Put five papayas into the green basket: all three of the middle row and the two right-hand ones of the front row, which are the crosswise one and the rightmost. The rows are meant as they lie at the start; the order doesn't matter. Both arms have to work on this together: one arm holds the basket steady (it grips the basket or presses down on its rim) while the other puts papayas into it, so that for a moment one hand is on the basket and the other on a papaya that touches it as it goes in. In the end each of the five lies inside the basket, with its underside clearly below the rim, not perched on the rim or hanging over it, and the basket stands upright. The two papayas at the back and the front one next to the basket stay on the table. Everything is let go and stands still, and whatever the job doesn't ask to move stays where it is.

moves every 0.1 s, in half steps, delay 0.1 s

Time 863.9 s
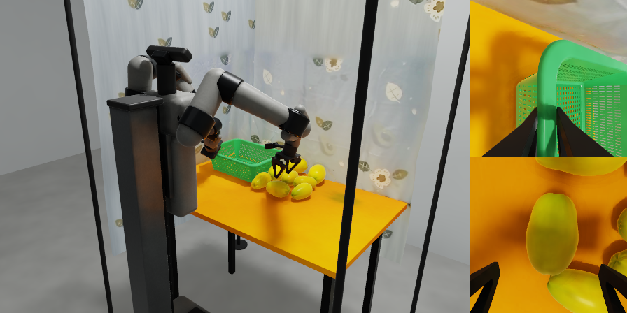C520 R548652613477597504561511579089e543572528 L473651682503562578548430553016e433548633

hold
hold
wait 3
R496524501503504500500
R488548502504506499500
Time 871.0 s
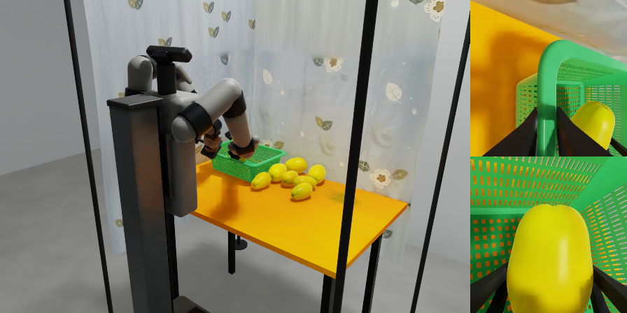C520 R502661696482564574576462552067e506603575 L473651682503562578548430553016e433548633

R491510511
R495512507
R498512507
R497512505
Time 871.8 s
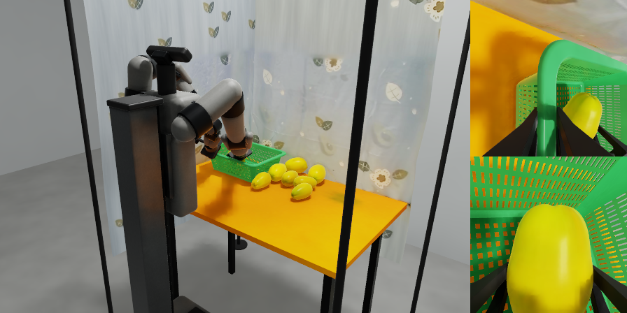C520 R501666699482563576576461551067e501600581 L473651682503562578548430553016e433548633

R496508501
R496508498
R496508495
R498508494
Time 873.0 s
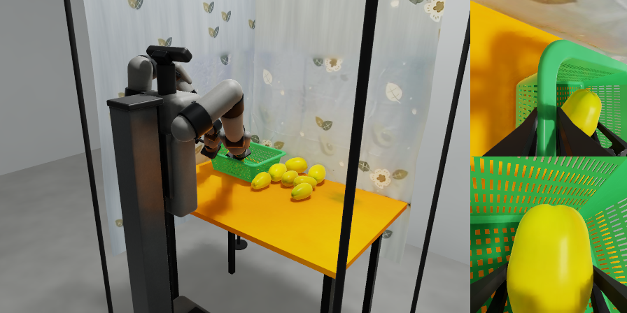C520 R499666700482562576577461551067e499599582 L473651682503562578548430553016e433548633

hold
R502502499500502500515
R502502499500500500515
R500498500500500500510
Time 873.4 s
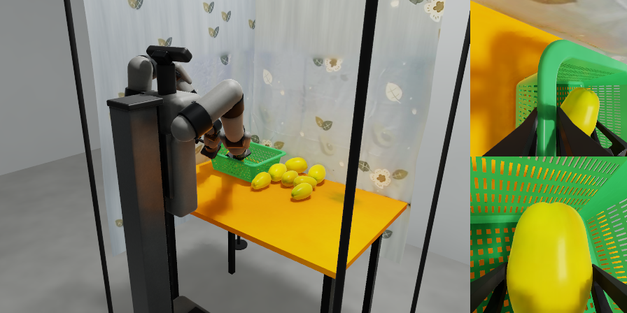C520 R499666700481562576577461551070e499599582 L473651682503562578548430553016e433548633

R500496503
R501494504
R501494504
hold
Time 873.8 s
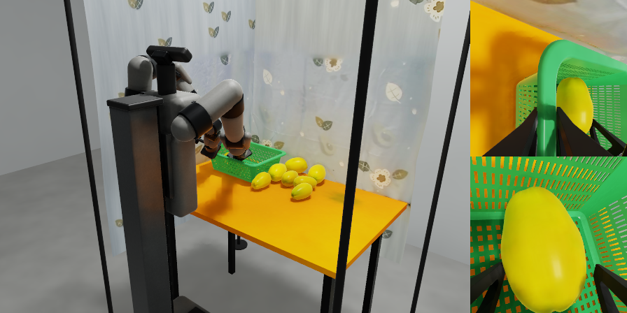C520 R500667699482563576577461551080e500599581 L473651682503562578548430553016e433548633

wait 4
R505484488
R512466474
R542444463499494493500
R568436454495490488500
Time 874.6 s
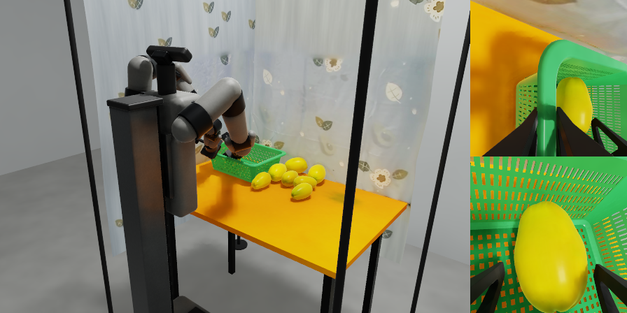C520 R498662697479562575576462553080e506599577 L473651682503562578548430553016e433548633

R573432450490480482505
R574428451489472481505
R577430449488470479500
R577436446489470478500
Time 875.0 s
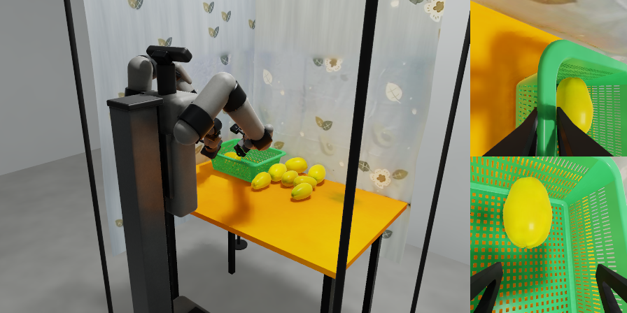C520 R512648687476569568563458565084e521594567 L473651682503562578548430553016e433548633

R560456444490472482500
R550470445490476485500
R536482449493480488500
R535486448493478488500
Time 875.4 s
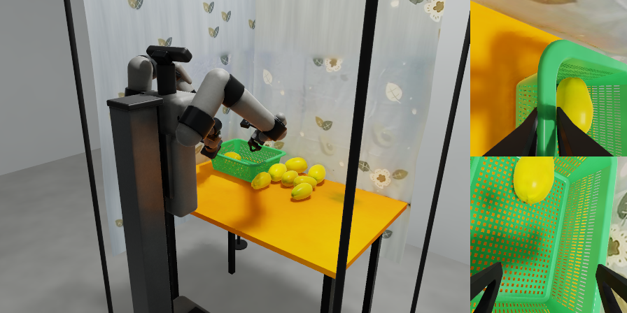C520 R524640677474576559545455578084e531584560 L473651682503562578548430553016e433548633

R538488442491476486500
R536490449491480486500
R535492445491480486500
R533494439490476485500
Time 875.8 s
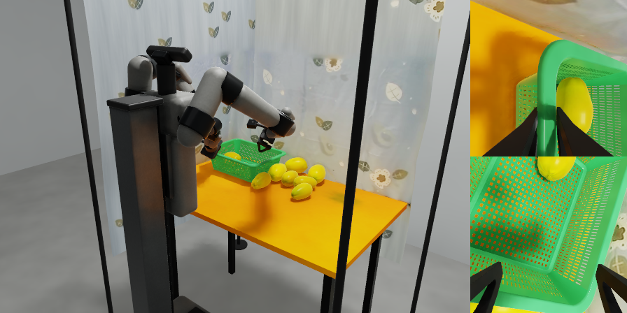C520 R532637668472581551530456585084e536578553 L473651682503562578548430553016e433548633

R530496446491480486500
R535498445491480486500
R531500438490474485500
R529502444491480486500
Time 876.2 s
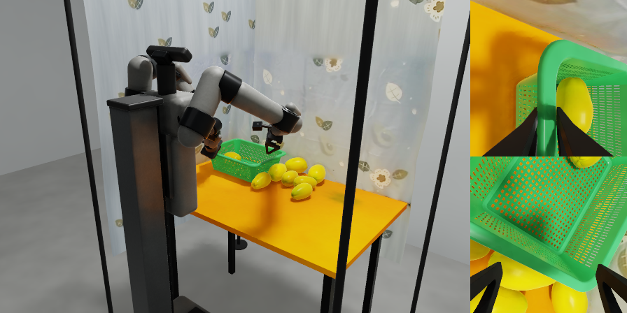C520 R538636657473586543512459590084e539574548 L473651682503562578548430553016e433548633

R534502443491482486500
R531504438490476485500
R529502444491478486500
R534502443491480486500
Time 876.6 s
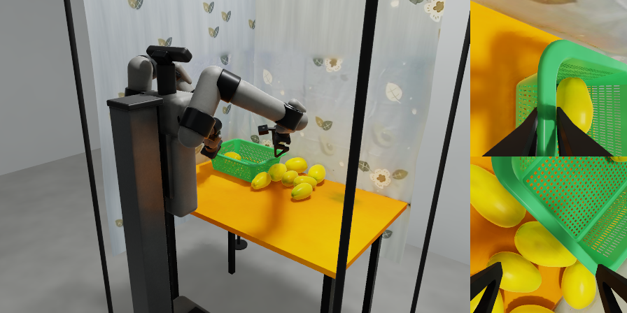C520 R544636647476590535495463593084e541570543 L473651682503562578548430553016e433548633

R538506437490478485500
R539508441490482485500
R541510440490482485500
R537510435490478485500
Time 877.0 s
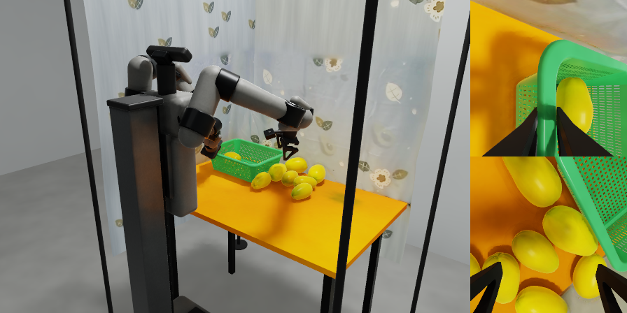C520 R551637636480594528478468592084e542567539 L473651682503562578548430553016e433548633

R540510438490482488500
R544514437490484488500
R544516437491480486500
R541516440491480486500
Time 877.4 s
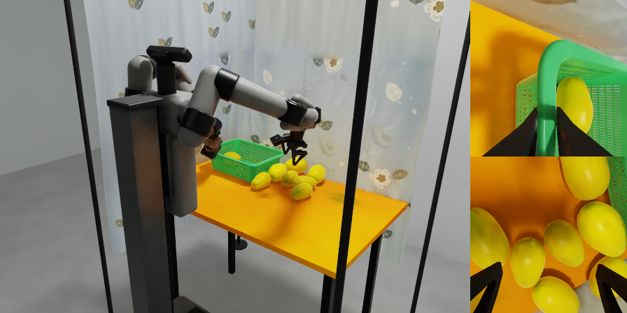C520 R558640624486597519462477589084e543566536 L473651682503562578548430553016e433548633

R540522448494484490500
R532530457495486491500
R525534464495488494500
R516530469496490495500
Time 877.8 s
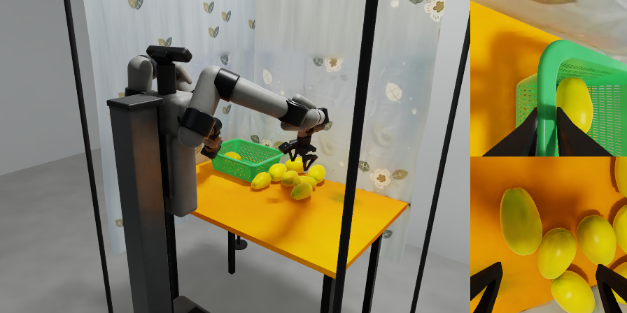C520 R566644615493599513449485585084e543566534 L473651682503562578548430553016e433548633

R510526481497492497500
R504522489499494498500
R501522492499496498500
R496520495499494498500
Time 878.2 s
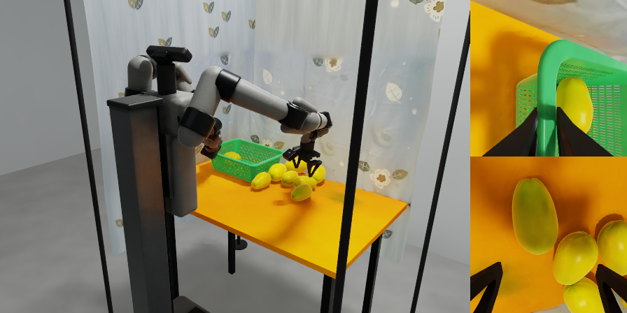C520 R570648611496599511445489583084e543568534 L473651682503562578548430553016e433548633

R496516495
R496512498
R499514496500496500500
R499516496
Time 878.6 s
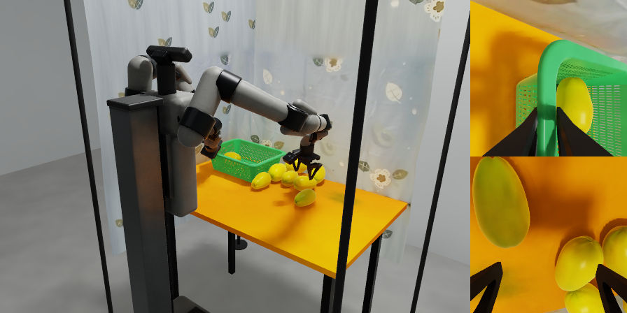C520 R570651610498599510443490582084e543569534 L473651682503562578548430553016e433548633

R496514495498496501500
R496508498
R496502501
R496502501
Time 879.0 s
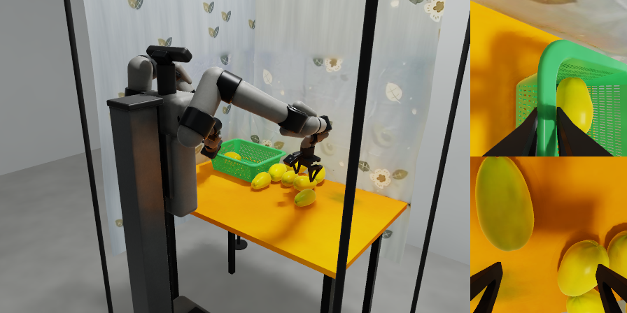C520 R570653610498600509442491581084e543570535 L473651682503562578548430553016e433548633

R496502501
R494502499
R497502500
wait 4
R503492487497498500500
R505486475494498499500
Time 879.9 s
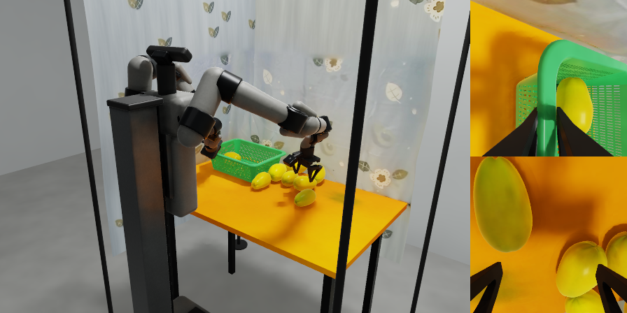C520 R570653610497600509441491580084e543570534 L473651682503562578548430553016e433548633

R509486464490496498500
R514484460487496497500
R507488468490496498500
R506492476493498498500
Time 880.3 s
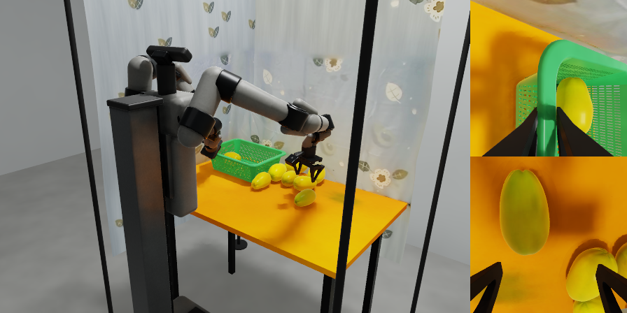C520 R571651604497600504439495579084e543568533 L473651682503562578548430553016e433548633

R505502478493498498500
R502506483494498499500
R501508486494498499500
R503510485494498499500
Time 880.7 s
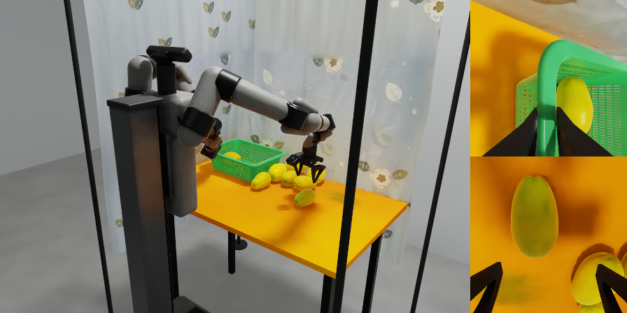C520 R571651601497600502438497578084e544568532 L473651682503562578548430553016e433548633

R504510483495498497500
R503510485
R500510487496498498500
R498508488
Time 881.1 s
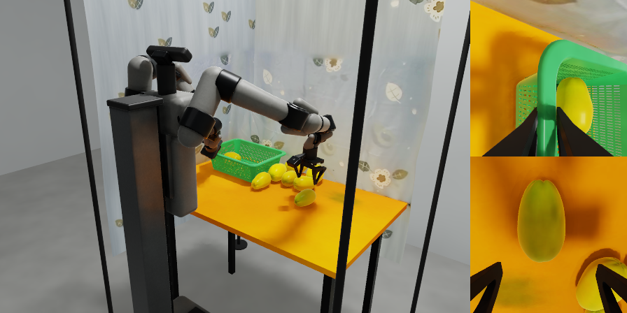C520 R572653599498600499437499578084e544568532 L473651682503562578548430553016e433548633

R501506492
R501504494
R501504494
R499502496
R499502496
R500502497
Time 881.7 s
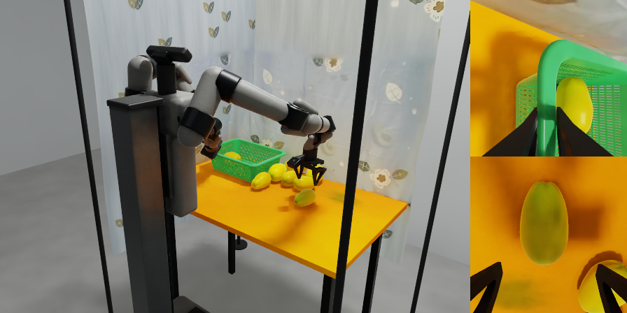C520 R572653598498600498437500577084e544568532 L473651682503562578548430553016e433548633

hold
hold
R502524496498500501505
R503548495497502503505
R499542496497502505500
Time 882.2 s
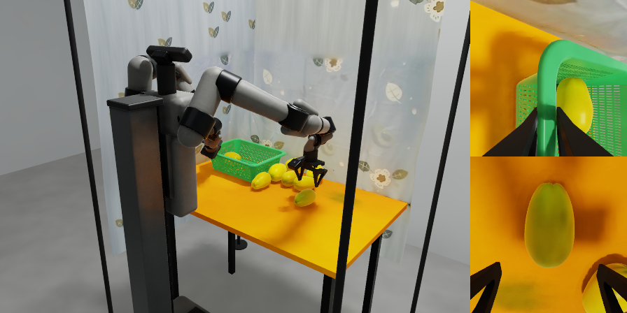C520 R573656597499600497437502578086e543569533 L473651682503562578548430553016e433548633

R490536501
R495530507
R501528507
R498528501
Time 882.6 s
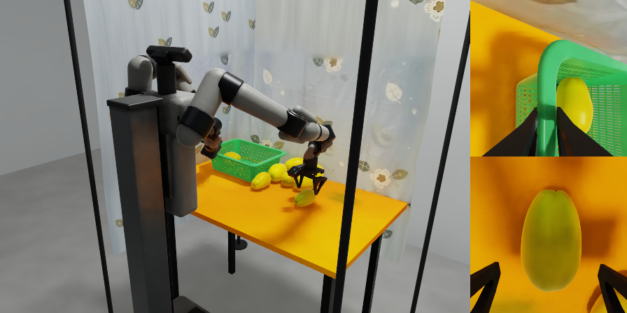C520 R572663596498600495437502577088e543574535 L473651682503562578548430553016e433548633

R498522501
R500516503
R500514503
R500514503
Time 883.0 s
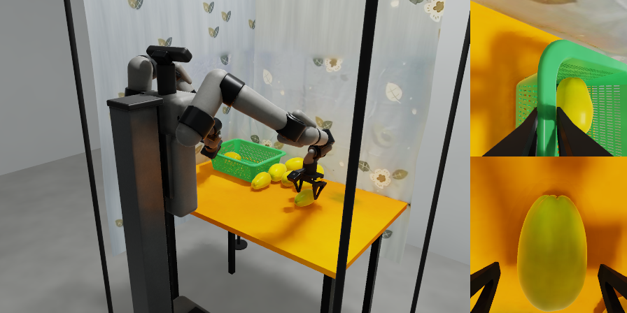C520 R572668596497600495436502577088e542577536 L473651682503562578548430553016e433548633

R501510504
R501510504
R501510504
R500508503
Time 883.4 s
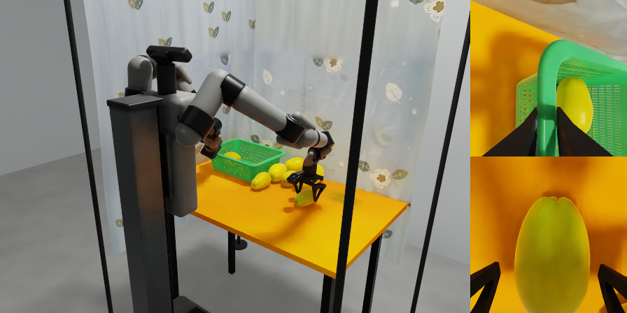C520 R572670596497600495436502577088e542579536 L473651682503562578548430553016e433548633

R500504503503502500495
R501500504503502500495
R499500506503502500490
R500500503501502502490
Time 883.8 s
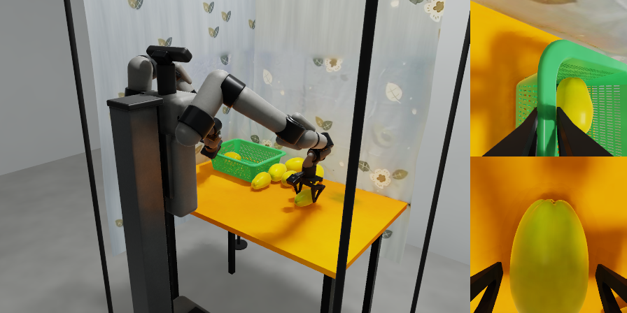C520 R571671596497600496436501577082e542579536 L473651682503562578548430553016e433548633

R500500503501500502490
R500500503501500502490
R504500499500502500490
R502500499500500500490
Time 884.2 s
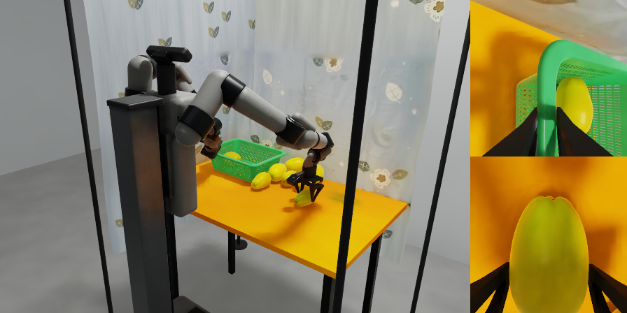C520 R572671597497600496437501578065e542580536 L473651682503562578548430553016e433548633

R500500500500500500490
R500500500500500500490
R500500500500500500495
R500500500500500500495
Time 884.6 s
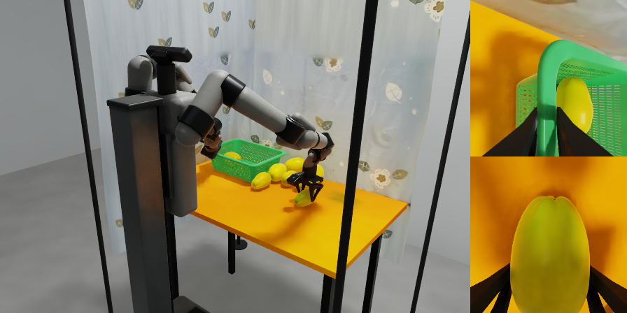C520 R572671596497600496437501578061e542580536 L473651682503562578548430553016e433548633

R500500500500500500495
R500500500500500500505
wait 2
R489484512
R478470526
R464450548504508502500
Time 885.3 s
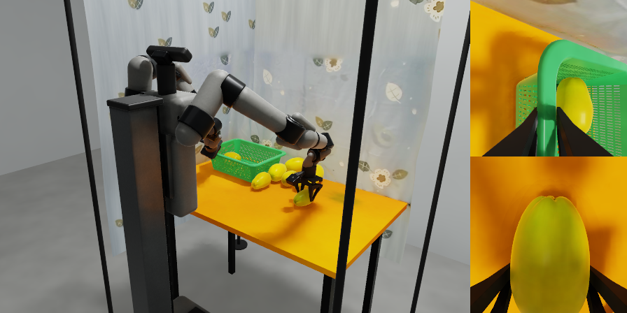C520 R570670597495600496437501578061e542579536 L473651682503562578548430553016e433548633

R464430566511520504500
R463428568512526508500
R465436561512530508500
R462452555511530509500
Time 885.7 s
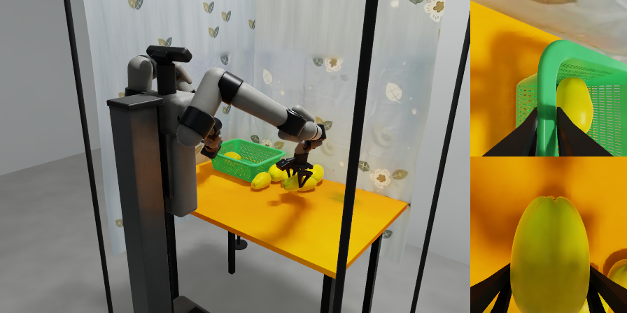C520 R561659610490599504450491586061e543573536 L473651682503562578548430553016e433548633

R461460550511526509500
R474472535508520506500
R471472534508520506500
R466470544509526508500
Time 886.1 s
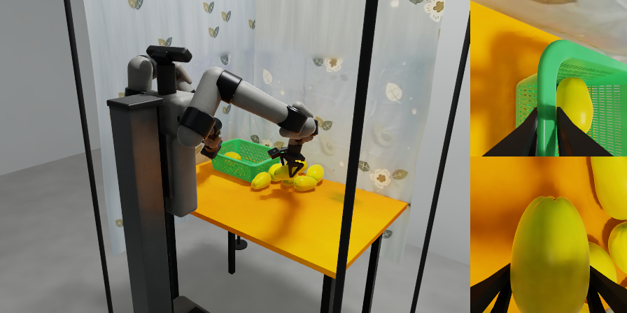C520 R554652620485598514468481593061e543571534 L473651682503562578548430553016e433548633

R468476537508518506500
R466474541509518508500
R463474549512526511500
R467478538509518508500
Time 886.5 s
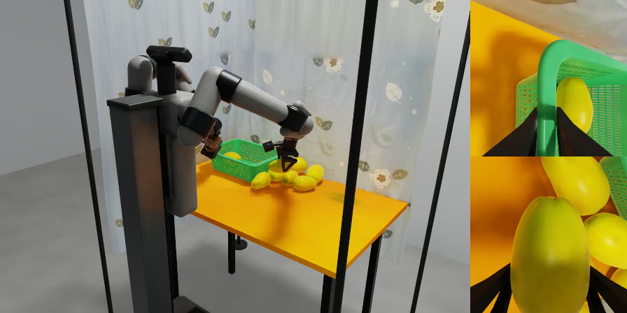C520 R549648628483596523486475596061e543570533 L473651682503562578548430553016e433548633

R467480538509518508500
R460478549512526511500
R463480536511518509500
R458484537509516511500
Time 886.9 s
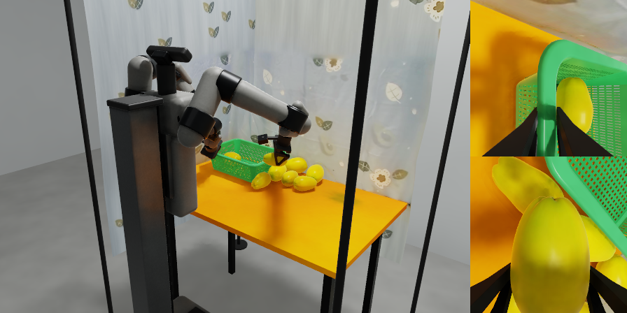C520 R544643636482593533503467594061e543570533 L473651682503562578548430553016e433548633

R459482547510526512500
R465484537509518508500
R454486541511516509500
R457488549510526512500
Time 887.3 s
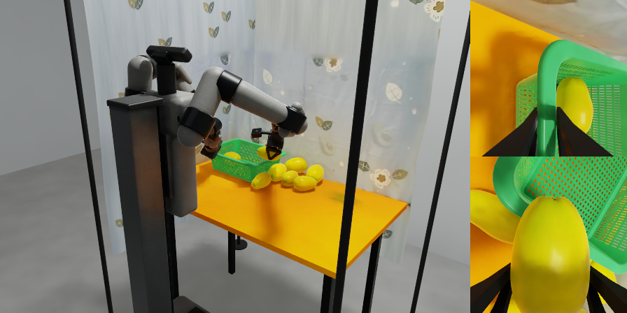C520 R538639644482589542519461590061e542572535 L473651682503562578548430553016e433548633

R463494534508516509500
R452490543511514509500
R457490554513526513500
R464496538509518511500
